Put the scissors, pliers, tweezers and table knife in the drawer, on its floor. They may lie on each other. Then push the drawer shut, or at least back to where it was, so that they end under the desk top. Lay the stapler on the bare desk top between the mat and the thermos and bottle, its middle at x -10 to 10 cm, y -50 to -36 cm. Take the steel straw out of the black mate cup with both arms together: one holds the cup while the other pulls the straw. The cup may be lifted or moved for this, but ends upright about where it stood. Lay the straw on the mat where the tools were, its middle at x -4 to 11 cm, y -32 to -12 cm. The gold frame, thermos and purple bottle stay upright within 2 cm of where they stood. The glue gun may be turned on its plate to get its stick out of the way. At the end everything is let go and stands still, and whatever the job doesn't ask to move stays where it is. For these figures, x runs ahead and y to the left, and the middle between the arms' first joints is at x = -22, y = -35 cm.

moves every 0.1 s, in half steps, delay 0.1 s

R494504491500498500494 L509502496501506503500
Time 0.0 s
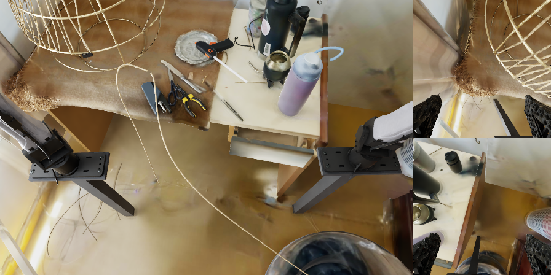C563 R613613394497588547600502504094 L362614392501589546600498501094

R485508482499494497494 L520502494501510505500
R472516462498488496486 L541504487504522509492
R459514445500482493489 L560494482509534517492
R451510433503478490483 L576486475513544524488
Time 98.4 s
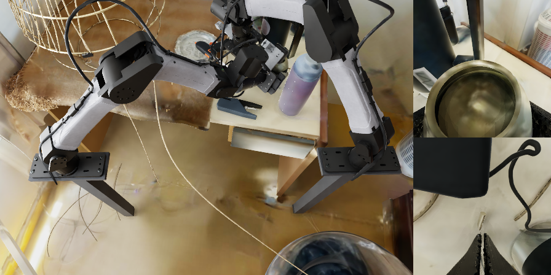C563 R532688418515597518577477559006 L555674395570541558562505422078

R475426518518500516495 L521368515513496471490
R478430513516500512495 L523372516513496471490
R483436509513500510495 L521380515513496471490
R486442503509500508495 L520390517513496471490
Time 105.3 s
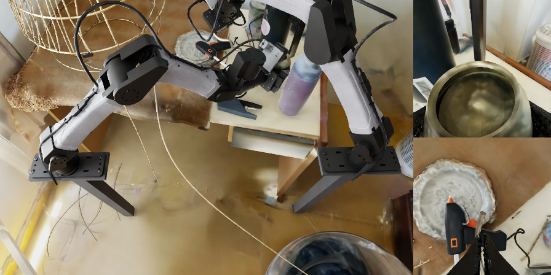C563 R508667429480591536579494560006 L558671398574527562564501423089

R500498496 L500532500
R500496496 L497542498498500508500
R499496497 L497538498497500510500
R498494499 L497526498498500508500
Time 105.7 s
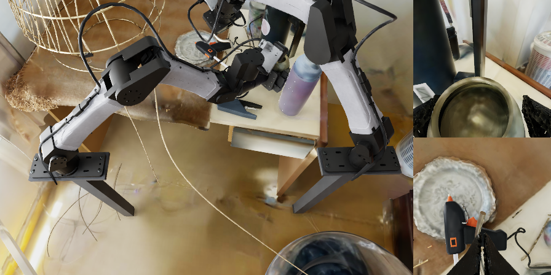C563 R508668429480592535579494560006 L558673398574526562564500423089

R498492499 L497514498497500505500
R497492498 L498508499
R498492499 L498510499
R498492499 L498510499
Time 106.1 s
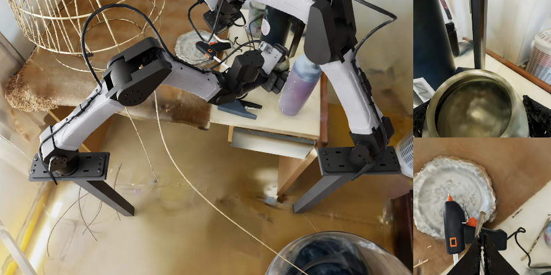C563 R508668429480592535579494560006 L558674398574526562564501423089

R500492500 L498506499
R498492499 L498504499
R498492499
R498492499
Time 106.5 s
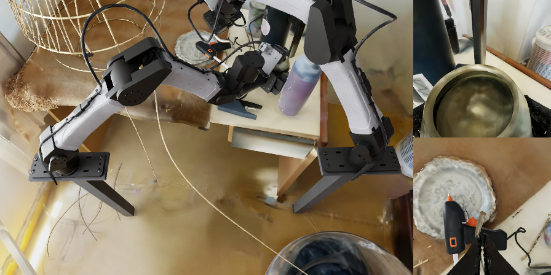C563 R508668429480592535579494560006 L558675398574528562564501423089

R500492500
R500494500
R500492500
R498494499
R498494499
R498494499
R500494500
R500496500
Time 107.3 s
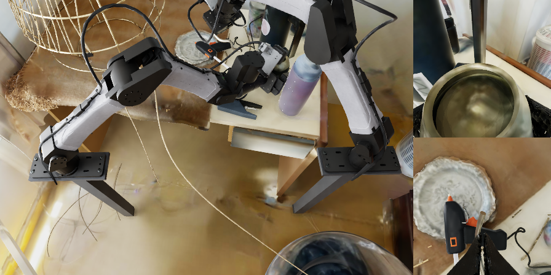C563 R508668429480591535580494560006 L558675398574528562564501423089

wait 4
L500488500500502500500
L498480499500506500500
L496466500500510500500
L494450499500514500500
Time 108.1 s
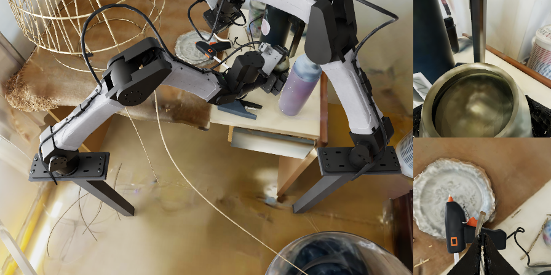C563 R508667429480591535580494560006 L558676397574529561563501422089

L491432495501516498500
L487408494503516495500
L474398489507512492500
L462404482509508494500
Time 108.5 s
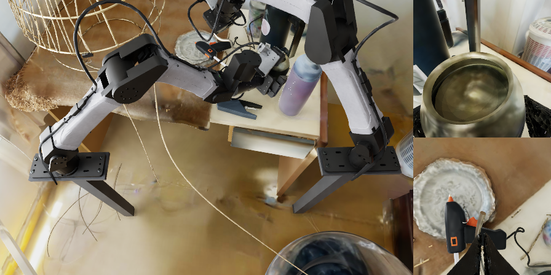C563 R508667429480591535580494560006 L555674395577533554558500418089

L453418474509506494500
L450422470510504492500
L450422463510504487500
L451416461511504486500
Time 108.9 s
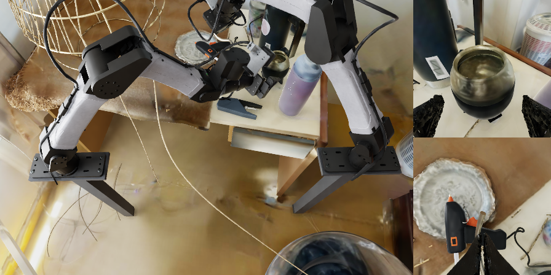C563 R508667429480591535580494560006 L545673390576537553557501418089

R490506485495508504495 L451414457512502484500
R480510471492516509495 L454414449512504484500
R469516451485526517495 L451418445512504484500
R454520433481534524495 L448424447512502484500
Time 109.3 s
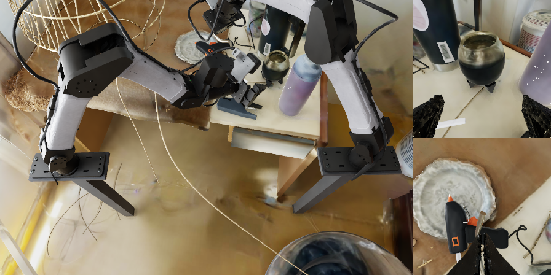C563 R508669426481592533584497554006 L535670381578538550554501416089

R443514428482538529495 L446428454512500484500
R435508433482542534495 L445430455511500486500
R438506439483544536495 L445432455508504486500
R443506444483546536495 L444432454506506490500
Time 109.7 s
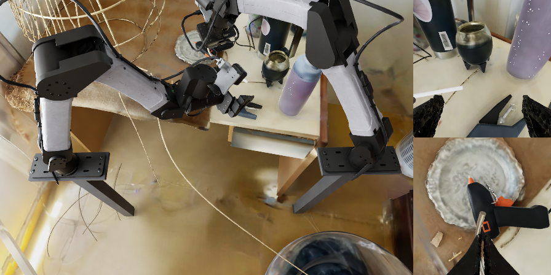C563 R501673414477593528592511537006 L525669371579539548552501414089

R445510444481548535495 L445434453504512493500
R444508445481546535495 L447438449502516497500
R443510444479546534495 L445450444501522503500
R443510444479546534495 L442468437498528511500
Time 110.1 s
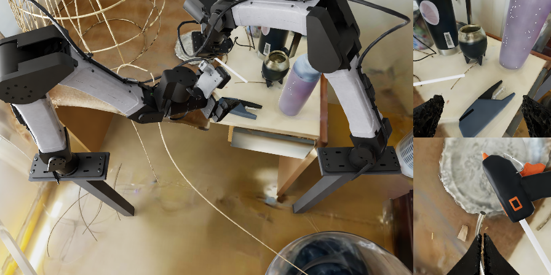C563 R496676405472593525596525514006 L515662365581538544548500412089

R442508460478542529495 L442480434498532515500
R444508473478536524495 L442488434496532519500
R445508490480528518495 L444492438496532519500
R445514502479524511495 L445494441496530519500
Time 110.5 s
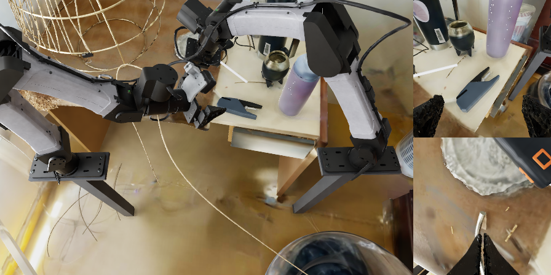C563 R489674400465591523593537493006 L506659356584544532536499407089

R459532499482514503495 L459500456498522515500
R471560490476512493495 L473504472500516512500
R479574485472510488495 L486506485500510507500
R478566487477508488495 L489502491502508504500
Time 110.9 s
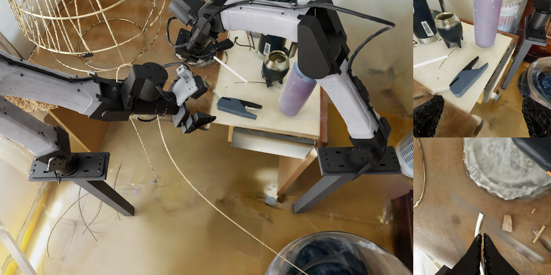C563 R482673403462590522589541483006 L502659351584549524529498404089

R487568483479504488495 L492496493503506502500
R496568479481502489495 L494492494504506500500
R494568480483502490495 L496490495
R495564481485500491495 L498488499
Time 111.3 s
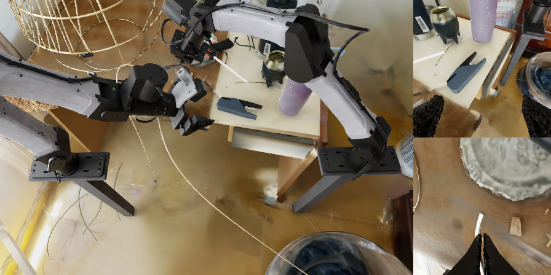C563 R480676403464592518589539477006 L501659350584550522526499403089

R496564484489500491495 L500494500
R499564483491498492495
R498566485491498492495
R498570485491496492495
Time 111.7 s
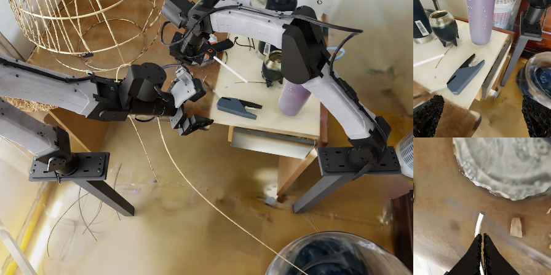C563 R480678403465592517589538476006 L501658350584550522525500403089

R498572485491496492495
R499570486492496493517
R499568486492496493517
R499566486494496491513
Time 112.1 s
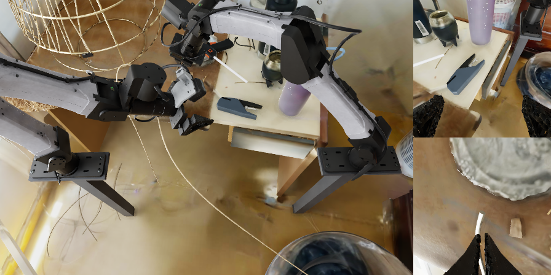C563 R480680402465593515589537475021 L501658350584550522525500403089

R496556488494496494500
R496556488494496494500
R496556488494496494500
R497552489494498494500
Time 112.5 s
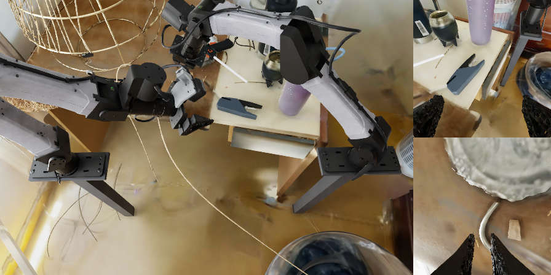C563 R480682402466593515590537475021 L501658350584550522525500403089

R499536490496498495500
R499516495
hold
hold
